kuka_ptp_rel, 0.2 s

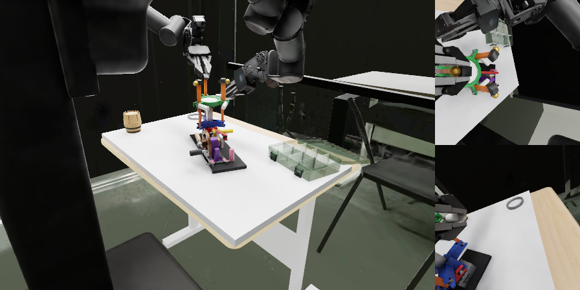R joints 118 -172 -95 -34 -156 63 -24, 415 92 163, -24 76 -60, -28 -65 -71, 14. L joints 104 120 71 -94 43 -19 -57, 340 127 246, -32 -78 -54, -93 37 0, 18. Camera -279 -695 402, 59 71 -40, 77 -64 0

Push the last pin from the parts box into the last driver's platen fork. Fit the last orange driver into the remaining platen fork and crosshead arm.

R: GRIP(0.0)
L: PTP_REL {A1 0.03, A2 0.10, A3 -0.07, A4 -0.47, A5 -0.19, A6 0.34, A7 0.44}
L: GRIP(0.0)
